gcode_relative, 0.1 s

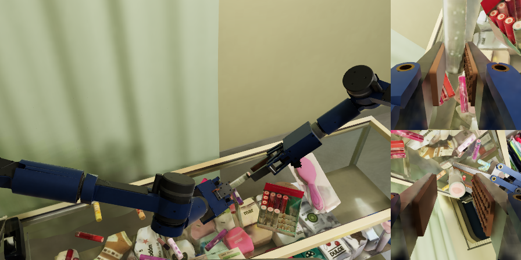R 520 -129 239, -9 74 -67, -92 19 33, 31. L 509 -54 188, 72 -43 -55, -69 -52 -50, 15. Camera -120 30 936, 76 0 -65, -1 -100 -2

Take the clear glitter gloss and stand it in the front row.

T1 G91 G1 X0.0 Y0.0 Z0.0 A0.0 B0.0 C0.0 S32.0
T2 G91 G1 X0.8 Y-4.6 Z2.5 A0.0 B0.0 C0.0 S9.0
